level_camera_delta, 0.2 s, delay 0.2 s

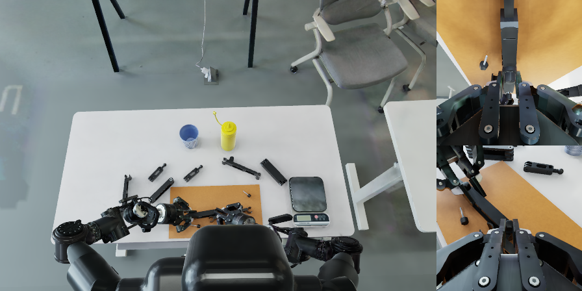R -9 1218 257, -65 61 45, 57 1 82, 12. L -106 1234 248, 67 74 12, -17 0 99, 20. Camera 1272, -1 91 41, 100 1 0

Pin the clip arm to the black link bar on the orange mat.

R500503500500500500488 L498502498500500501487
